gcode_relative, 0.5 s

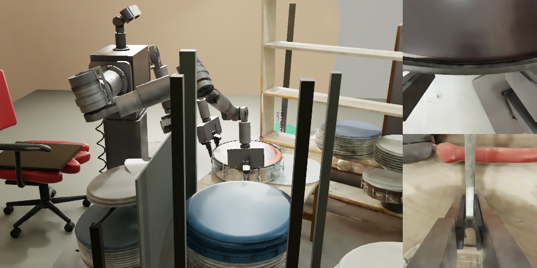R 538 -118 34, 7 -22 -97, -100 -5 -6, 7. L 382 162 60, 25 -8 -96, -42 -91 -4, 63. Camera 525 -1774 861, -10 93 -34, 99 11 0

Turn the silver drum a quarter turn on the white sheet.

T1 G91 G1 X-123.9 Y40.4 Z-0.9 A0.4 B0.3 C-41.6 S2.3
T2 G91 G1 X43.0 Y61.3 Z3.4 A0.9 B1.5 C-25.7 S80.0
